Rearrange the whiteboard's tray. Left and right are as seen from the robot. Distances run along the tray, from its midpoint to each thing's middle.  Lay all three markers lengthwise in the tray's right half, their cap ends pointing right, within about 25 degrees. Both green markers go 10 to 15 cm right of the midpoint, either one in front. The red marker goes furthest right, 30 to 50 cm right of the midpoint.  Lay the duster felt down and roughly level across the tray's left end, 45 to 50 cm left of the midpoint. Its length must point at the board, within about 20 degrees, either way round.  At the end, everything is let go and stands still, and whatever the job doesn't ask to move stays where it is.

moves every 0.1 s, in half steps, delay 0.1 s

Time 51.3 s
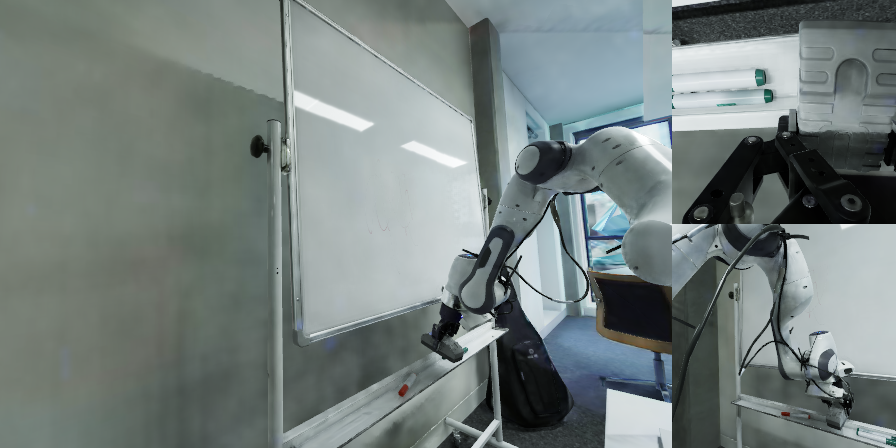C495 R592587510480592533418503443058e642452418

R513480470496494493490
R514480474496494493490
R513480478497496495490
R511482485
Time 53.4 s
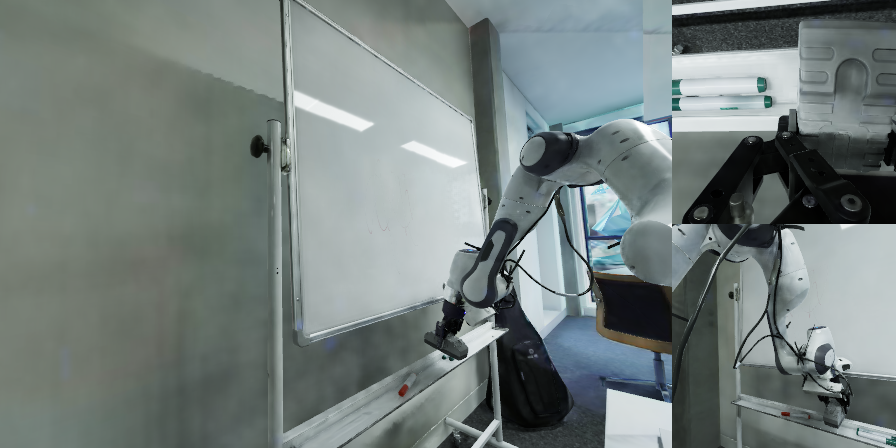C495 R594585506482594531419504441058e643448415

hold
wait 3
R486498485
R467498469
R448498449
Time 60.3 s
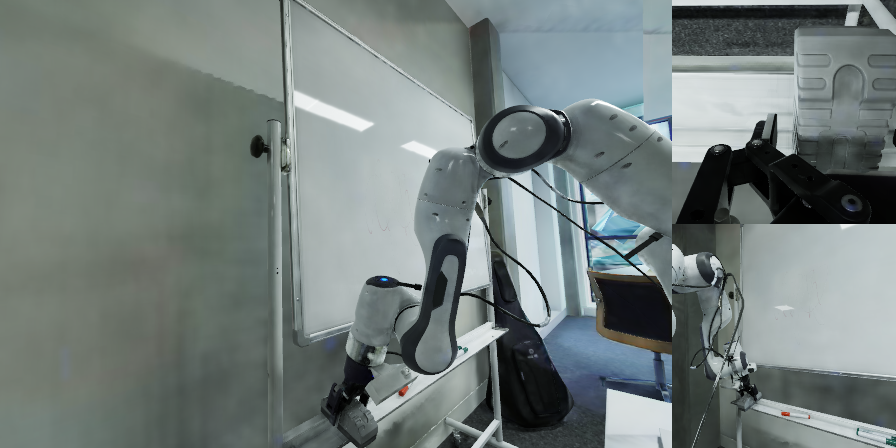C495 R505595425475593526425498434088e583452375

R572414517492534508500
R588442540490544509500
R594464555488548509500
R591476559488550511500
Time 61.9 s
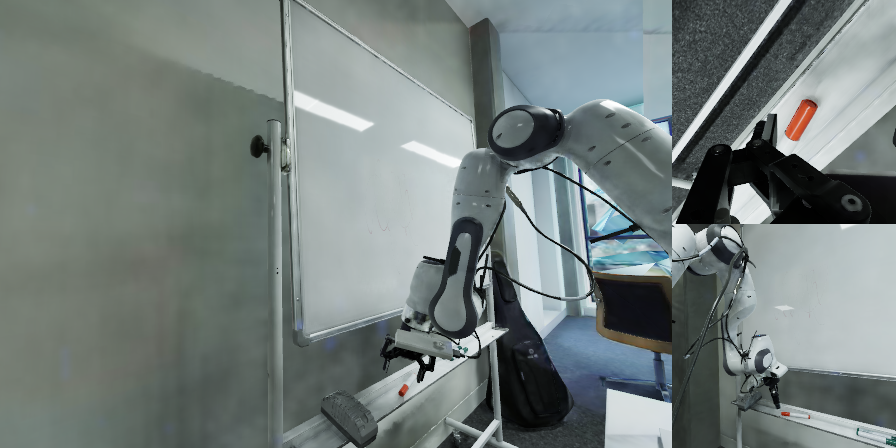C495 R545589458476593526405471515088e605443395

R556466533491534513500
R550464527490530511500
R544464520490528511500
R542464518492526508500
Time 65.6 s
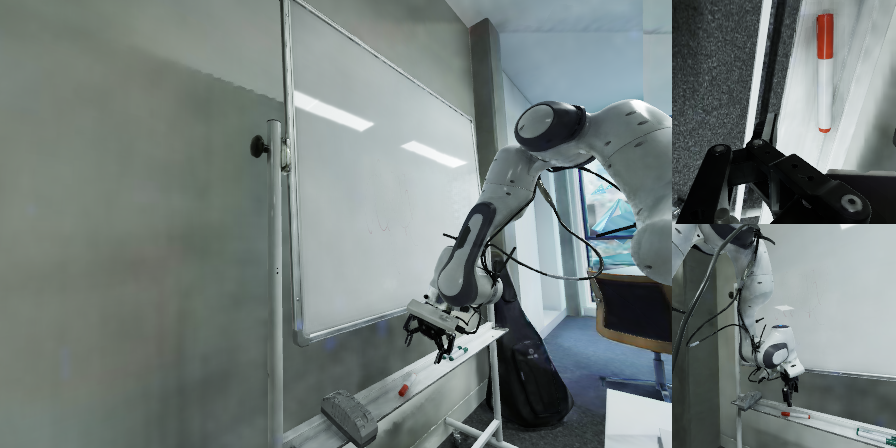C495 R563581471470593522426462556088e629439403

hold
R490522502503494503460
R480542503506488507460
R469566508509486510460
R463582509509484512460
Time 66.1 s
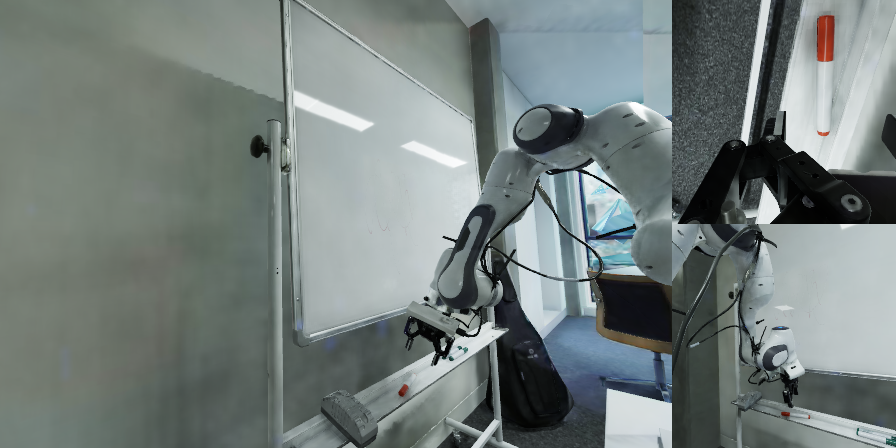C495 R562583471468592523425461553070e628441406

R463584516506486509463
R464582519504490507473
R471564524505494503482
R476548520504496501492
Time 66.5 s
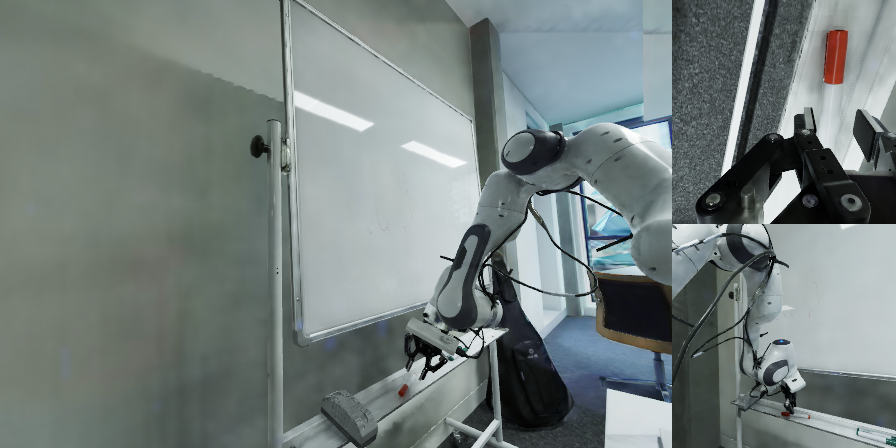C495 R557594472463590522424457548032e627450414

R480534518
R483526513
R487522514
R488522511
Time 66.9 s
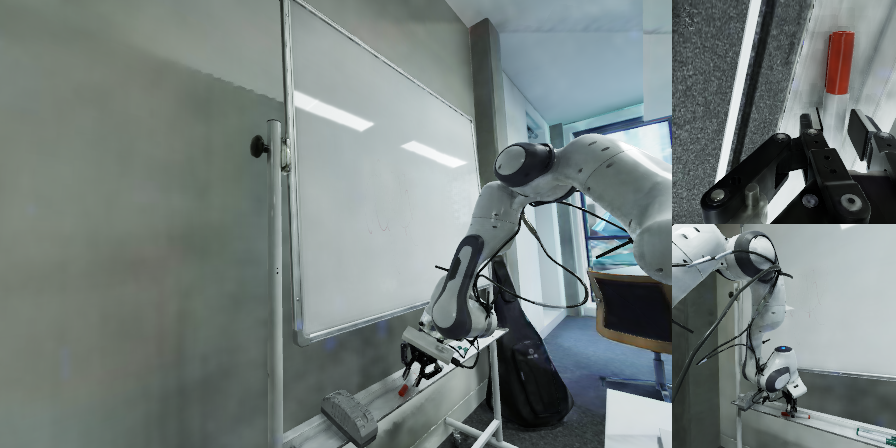C495 R554600474462590522424456548028e624456418

R494518510
R496514507
R499510504
R500510502
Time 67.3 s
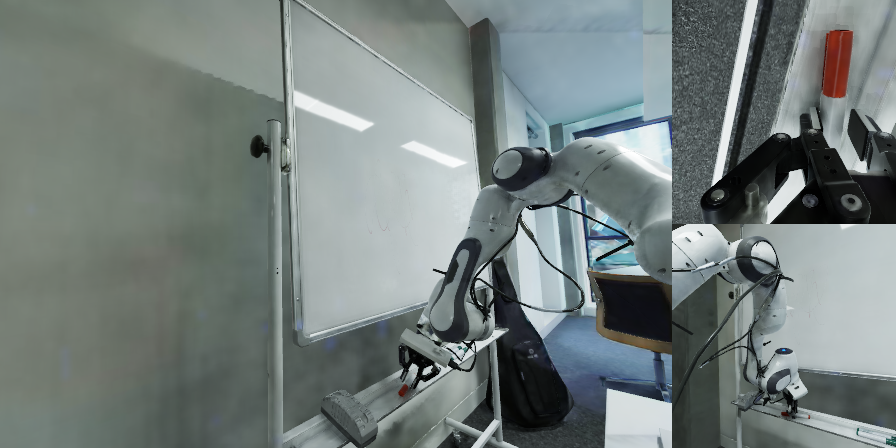C495 R553601475462590522424456547028e623458419

R502510500
R502510500
R502512500502498500494
R502514500500500500494
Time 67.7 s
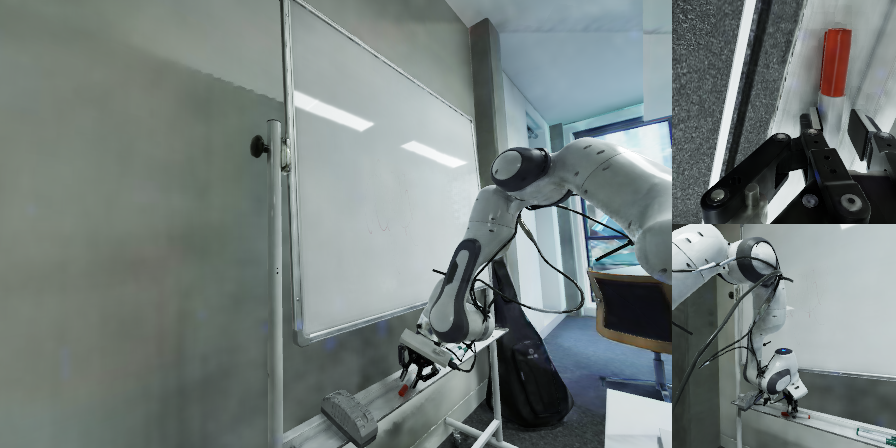C495 R552601475462589523423455546027e622458419

R502512500500500500495
R500510498
R501510498498502500478
R501512498498502500478
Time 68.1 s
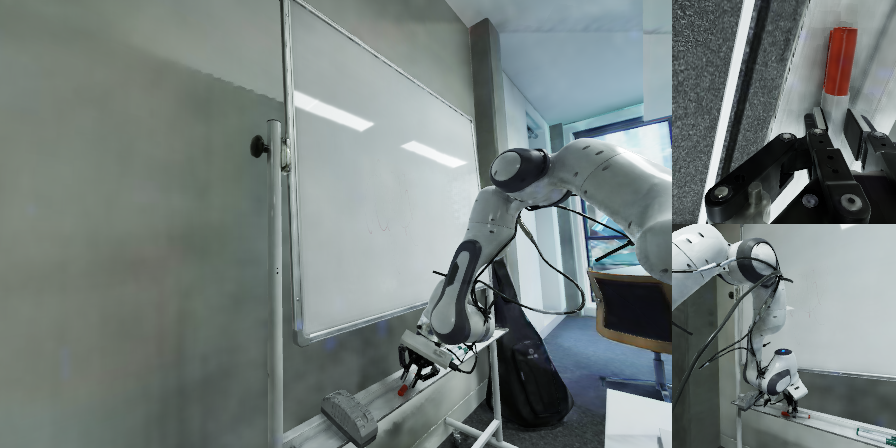C495 R553601476462589524423455545020e622458419

R505498495496502501481
R511486493496502499481
R520462491500496498481
R530438486501488496490
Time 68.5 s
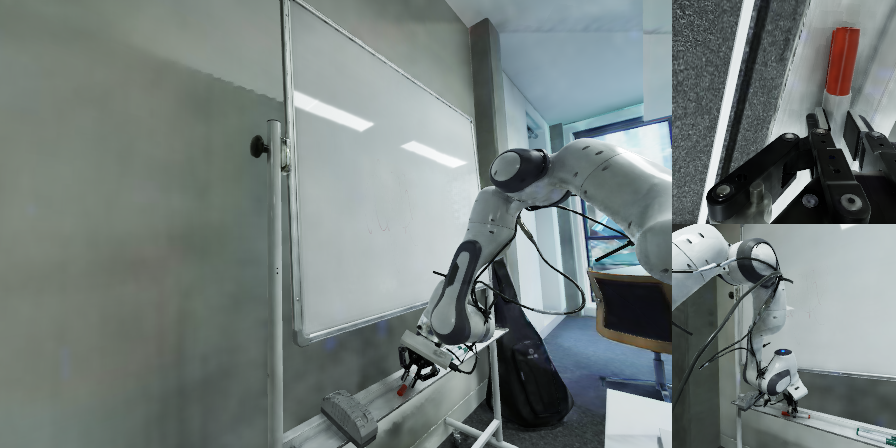C495 R553601476462589524423455545019e623458419

R543408489508474492490
R552380493514462488490
R546394493512470489490
R535418491508480492490
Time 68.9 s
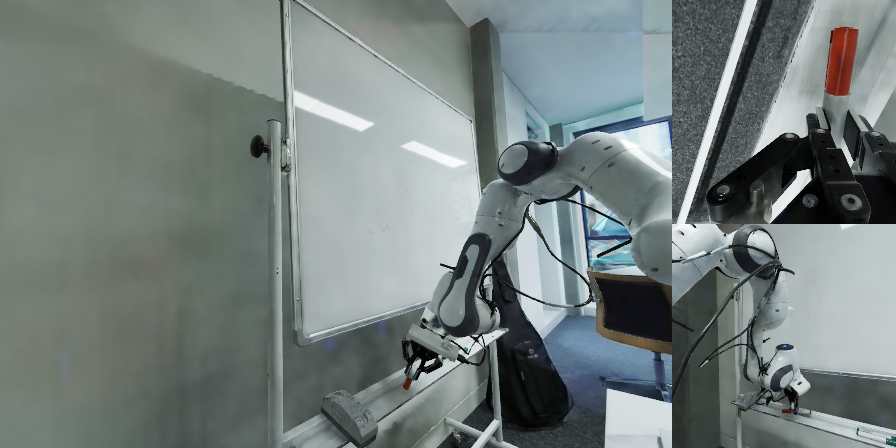C495 R556594476460589524418454534019e627454417

R524450480502490493490
R512470472499494494490
R508478475497496497490
R510476481
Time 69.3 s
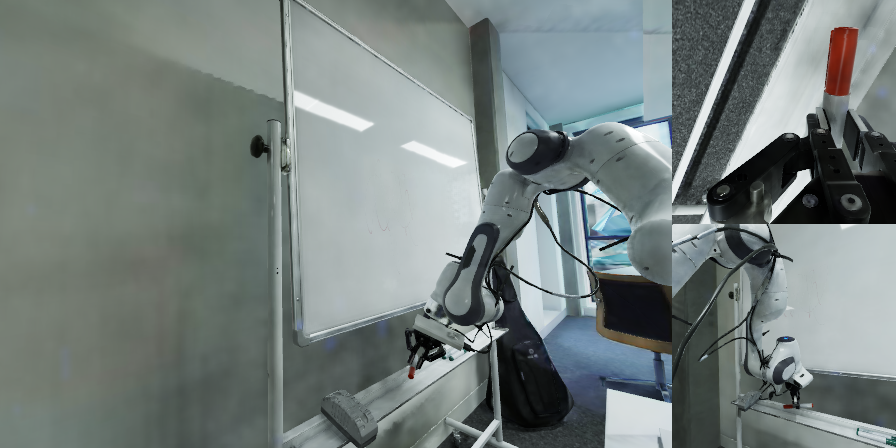C495 R558589477461589524415455528018e631449414

R511476487
R513480493
R509488496
R504496499
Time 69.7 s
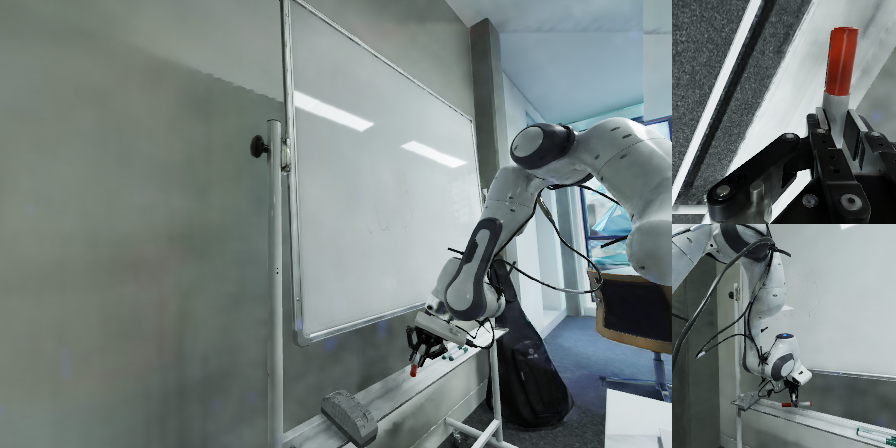C495 R560586475462589523415456528018e633447413

hold
R494504501
R495504503
R495504503
R495504503
R495504503
R495504503
R495504503
R495504503
R513504519507486496490
R532504535514472490490
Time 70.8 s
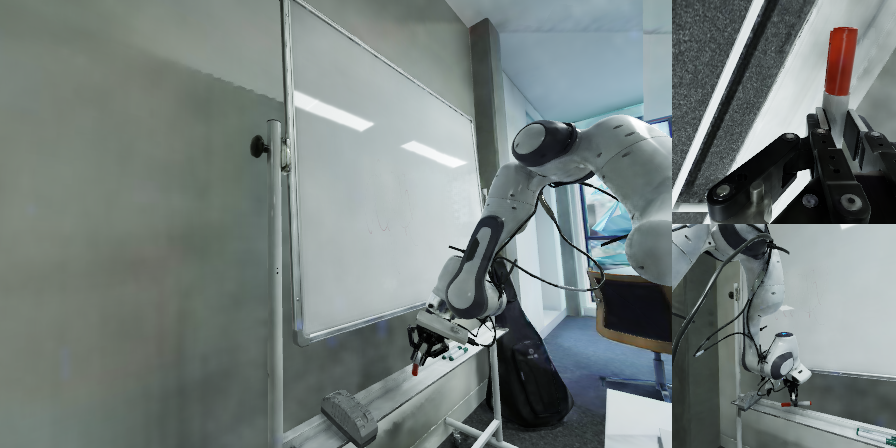C495 R560586474462590523414457527018e634446412

R553504555519460487490
R572506566523456484490
R578506573522452482490
R576508572522452482490
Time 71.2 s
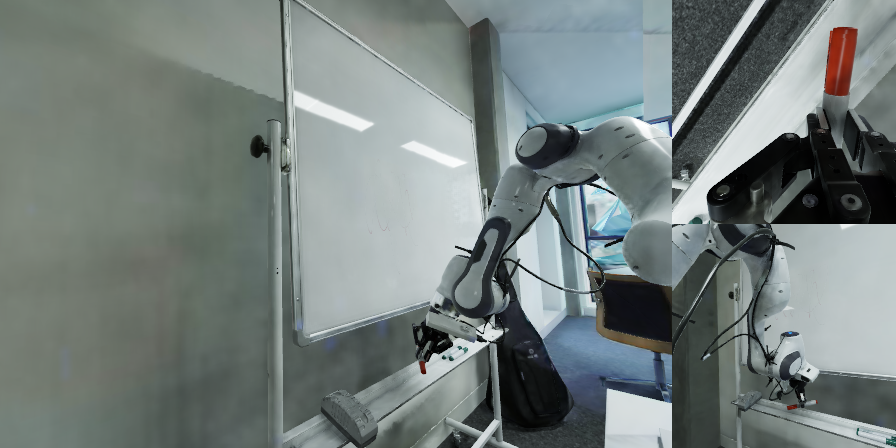C495 R567585481463590525408461507018e638447413

R569506569522450482490
R565506568523450484490
R564504566522450482490
R564504566522450482490
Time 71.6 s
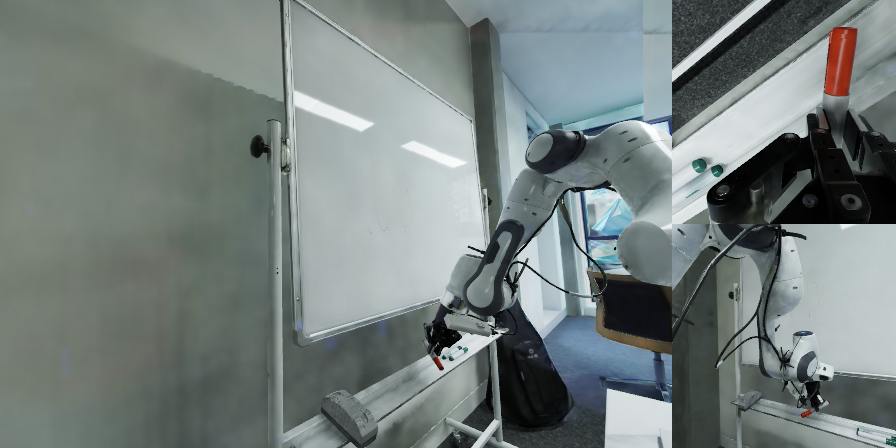C495 R579586491466590526406471480018e647449416

R565504568520450482490
R563504569520450482490
R563504569520450482490
R563506571521448484490
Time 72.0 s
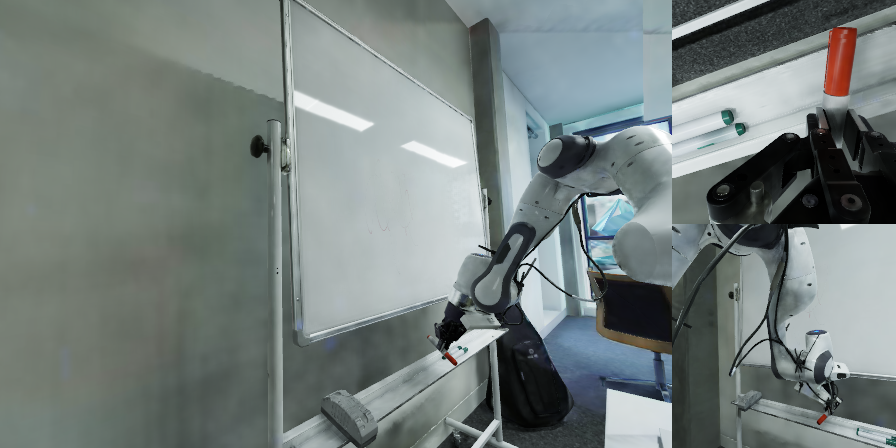C495 R590586500469591528412483456018e657452417

R563506569521448484490
R563506569521448484490e565548512
R563508569521448484490
R561508569521448484490
